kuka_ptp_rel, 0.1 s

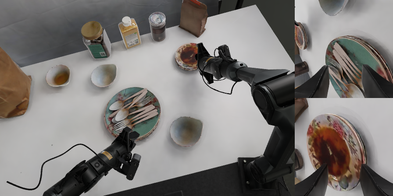R joints 21 111 -57 -1 1 89, 462 -249 61, 66 8 -75, -74 -9 -66, 40. L joints -52 63 -24 16 7 75, 191 74 130, 48 -56 -68, -44 51 -74, 37. Camera -19 -13 838, 44 1 -90, -23 -97 -12

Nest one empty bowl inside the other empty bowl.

R: PTP_REL {A1 -0.06, A2 -1.41, A3 1.32, A4 0.14, A5 0.11, A6 -0.32}
R: GRIP(40.3)
L: PTP_REL {A1 -3.58, A2 5.16, A3 -4.44, A4 0.08, A5 1.88, A6 -0.48}
L: GRIP(36.0)
